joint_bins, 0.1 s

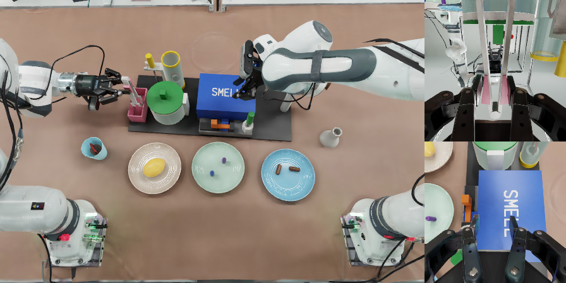R joints 13 8 32 -129 44 156 -77, 416 -50 200, 4 54 -84, 100 -7 -1, 46. L joints -2 26 12 -132 -80 79 -21, 438 334 190, -6 -100 2, 100 -6 -1, 34. Camera -81 26 1034, 34 1 -94, 0 -100 -1

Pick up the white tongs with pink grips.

128 128 128 128 128 128 128 141 128 130 128 129 128 128 129 14
